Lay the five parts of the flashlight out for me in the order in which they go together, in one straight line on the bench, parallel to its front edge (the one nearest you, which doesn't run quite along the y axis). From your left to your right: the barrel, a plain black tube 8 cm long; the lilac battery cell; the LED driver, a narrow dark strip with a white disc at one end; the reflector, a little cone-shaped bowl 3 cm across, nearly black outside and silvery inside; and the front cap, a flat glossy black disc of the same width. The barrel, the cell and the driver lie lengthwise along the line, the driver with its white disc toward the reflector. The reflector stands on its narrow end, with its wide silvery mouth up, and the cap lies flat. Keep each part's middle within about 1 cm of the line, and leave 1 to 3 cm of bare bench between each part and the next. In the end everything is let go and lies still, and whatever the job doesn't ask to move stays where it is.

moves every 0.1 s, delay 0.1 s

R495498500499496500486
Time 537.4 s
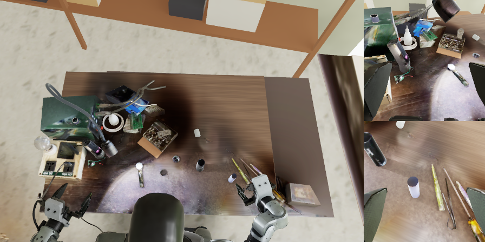C566 R562750308471562573594502535082e553736242 L423729300536528589593496464082e440738233

R490496501498491499486
R471496507498484499478
R454498513499480499485e511493507
R437508521503484502491e495504508
R429517526506491504500
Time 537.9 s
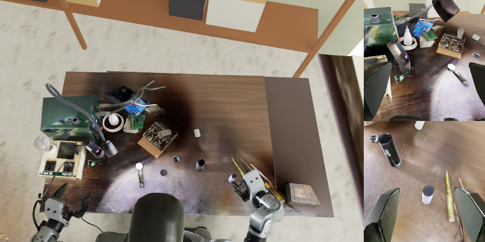C566 R550750311460563566586500552055e552736243 L423729300536528589593496464082e440738233

R432523528508499507500
R442522528509503504500
R460517521508503502500
R473512516506502501500
R486504509504500499500
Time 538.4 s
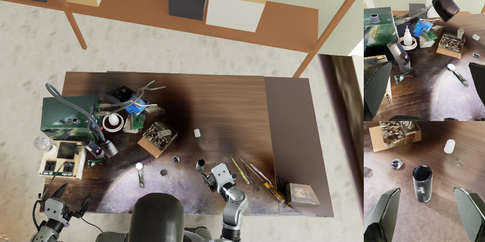C566 R528759321456552573587503550055e541741245 L423729300536528589593496464082e440738233

R492501504
R496498502
R496498502
R496498502
R496498501
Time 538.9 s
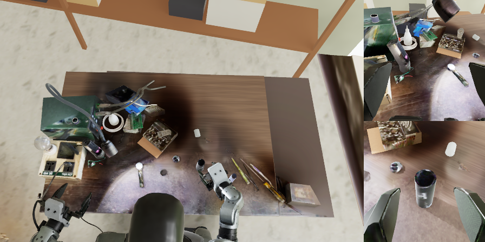C566 R526760322456552573587502550055e539742245 L423729300536528589593496464082e440738233

R497498501
R498498501
R499498501
R499498501
hold
hold
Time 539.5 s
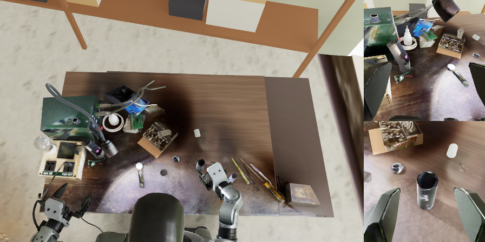C566 R526759322456552573586502551055e539742245 L423729300536528589593496464082e440738233

hold
hold
R499506503
R497512506
R494523510
R492530513
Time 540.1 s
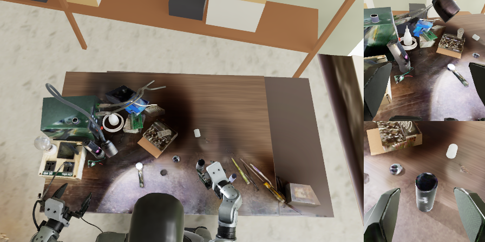C566 R525762324456551574587502550055e538742247 L423729300536528589593496464082e440738233

R492530512
R493526511
R495518507
R497512505
R498506502
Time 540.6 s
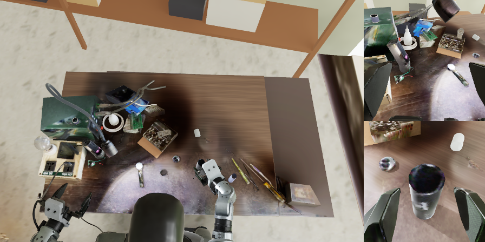C566 R523772328457552574587501550055e537742249 L423729300536528589593496464082e440738233

R498503501
R498501500500500501465
R498500500500500501465
R499500500500500501478
R499500500500500500491
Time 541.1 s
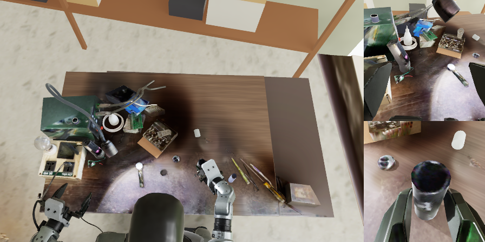C566 R523773328457552574587501550029e536742250 L423729300536528589593496464082e440738233

R499500500500500500491
R499500500500500500491
R499495500
R500490500
R500478500
R500470500
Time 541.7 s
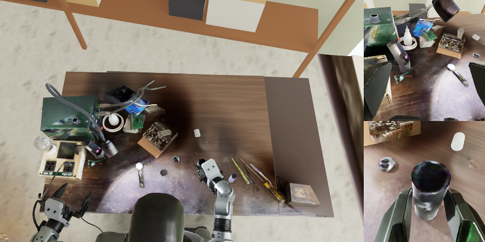C566 R522770328457552574587502549029e537742250 L423729300536528589593496464082e440738233

R501473500
R501480500
R501491500
R502495501
R502498501
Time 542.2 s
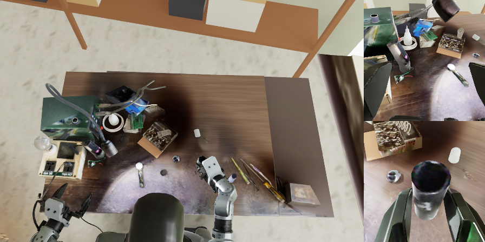C566 R522763328456552574587503549029e537742251 L423729300536528589593496464082e440738233

R502498501
R501498501
R501498501
hold
hold
hold
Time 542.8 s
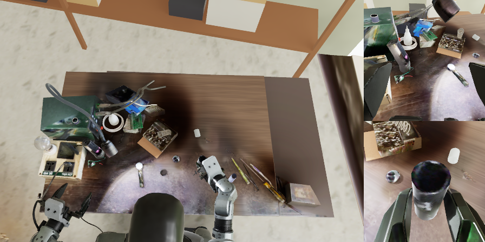C566 R522762329457552574587502550029e538742253 L423729300536528589593496464082e440738233

hold
R496501500498496499490
R492501500496493497490
R481504500489484492490
R472508498483476489490
R465511496480468483490
R462515492479463479490
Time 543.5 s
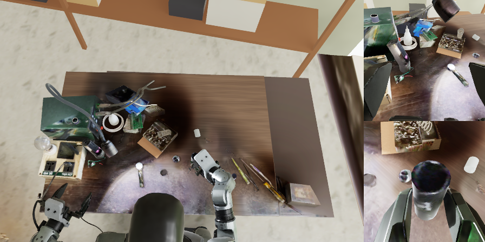C566 R515761330447563557573499569029e541739262 L423729300536528589593496464082e440738233

R462516489481460476490
R465517488484459474490
R468516487489457473490
R470514488493456473490
R472513488497455474490
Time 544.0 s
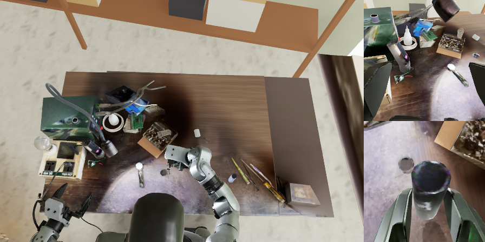C566 R498764326456589509516498599029e539726284 L423729300536528589593496464082e440738233

R474511488500455476490
R477510489504454478490e465474516
R477508491507453479490e464476511
R477507489509452482490
R476507488511452485490
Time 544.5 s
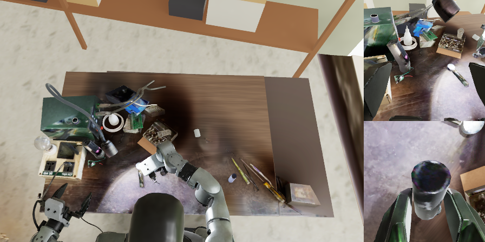C566 R485768320493600495439500579029e523714293 L423729300536528589593496464082e440738233

R477505490513451489490
R476503491515450491490
R476502490516450494490
R475501488516449496490
R474501486516448499490
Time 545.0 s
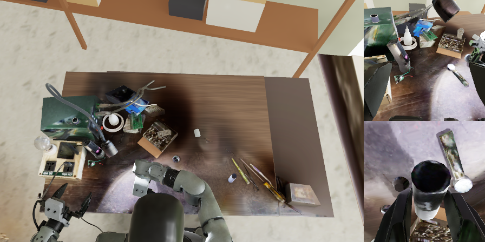C566 R475770315502599516401500515029e515711292 L423729300536528589593496464082e440738233

R473501485515448501490
R473501484514448504490
R474500485512448506490
R476500484510449507490
R477500483509451508490
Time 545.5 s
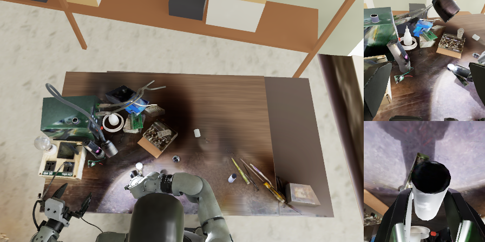C566 R464771308478594527421499438029e514709293 L423729300536528589593496464082e440738233

R479500483507454508490
R480500485506455509490
R481499487504458509490
R482499488504461509490
R484501492503470508490
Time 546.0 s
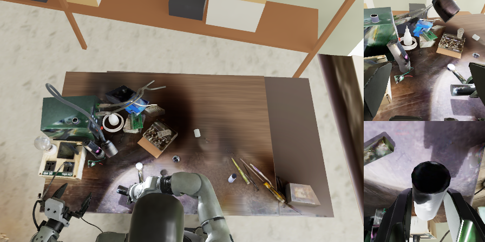C566 R457773300454589508478498403029e514706294 L423729300536528589593496464082e440738233

R486505495502477507490
R489512501502488505490
R492517506502495503490
R494517507
R495513510502502502490
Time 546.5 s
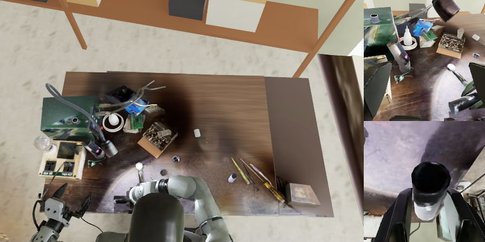C566 R454780296450587497501497400029e511708292 L423729300536528589593496464082e440738233

R496508510501503503490
R495504509501502502490
R497501508e494498498
R499500508e495496499
R500500506500503500490
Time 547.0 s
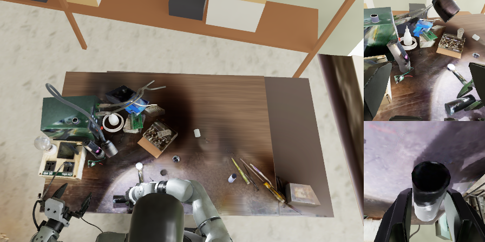C566 R452782297448586498502499400029e510711290 L423729300536528589593496464082e440738233

R500500506500503501490
R500500506
R500500505
R500500505
R500500505
R500500505
R500500505
R500500505
R500500504
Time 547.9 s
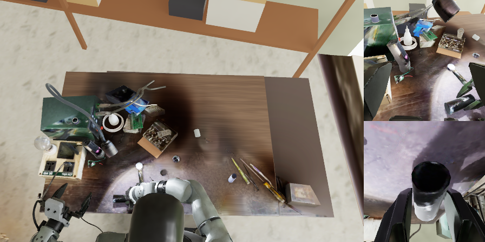C566 R452782297448585498501498400029e510711290 L423729300536528589593496464082e440738233

R500500504
R500500504
R500500503
R500499503
R500499503
R500499502
R500499502
hold
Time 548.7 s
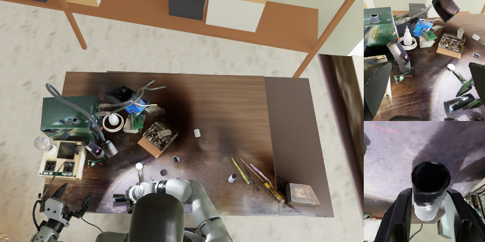C566 R452782298447585499500499400029e510711290 L423729300536528589593496464082e440738233

hold
hold
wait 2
R499500500500500500518
R499500500500500500518
R498499500500500500513
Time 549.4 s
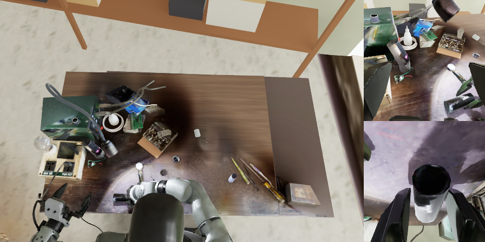C566 R453783299449586500499499400044e510711291 L423729300536528589593496464082e440738233

R497499497
R498499498
R498499499
hold
R500495500
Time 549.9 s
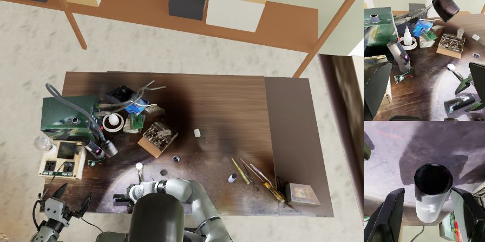C566 R453783298449586499499498400045e510710291 L423729300536528589593496464082e440738233

R500490501
R505479500
R509472498
R520472499499506500500
R526476498498510500500
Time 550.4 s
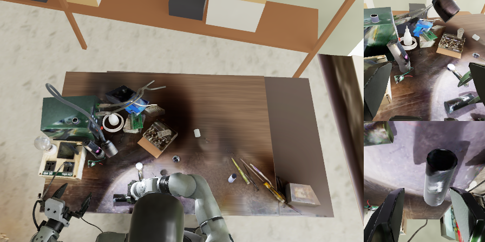C566 R456774301449586502497500400045e516704294 L423729300536528589593496464082e440738233

R539485503498519500500
R545490506498525499500
R554494508498532499500
R557494509498536500500
R561493510498538500500
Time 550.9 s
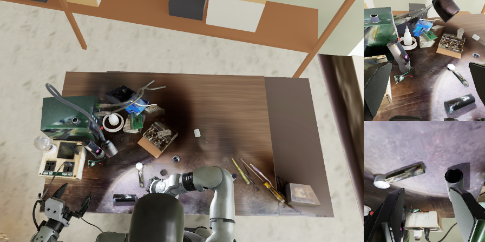C566 R480770307456587522456500410045e534700296 L423729300536528589593496464082e440738233

R561493510499539500500
R561492509499539501500
R562492508499540501500
R563492507499540501500
R562492506499540501500
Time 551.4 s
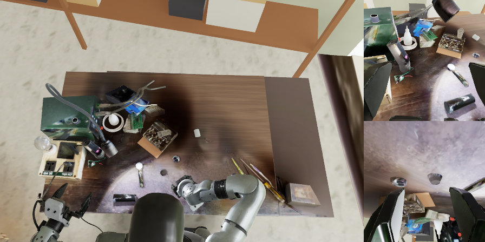C566 R510767312478587544412501453045e555699289 L423729300536528589593496464082e440738233

R563493504499541502500
R563493503499541502500e529497468
R564493501499542502500e525496468
R563491501500542501500
R556490499501538501500
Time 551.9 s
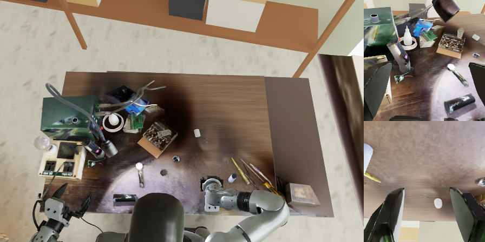C566 R540764313508588548401501516045e568696276 L423729300536528589593496464082e440738233

R550493496501534501500
R535496495500524501500
R523498496500516501500
R512499497500508500500
R506500497500504500500
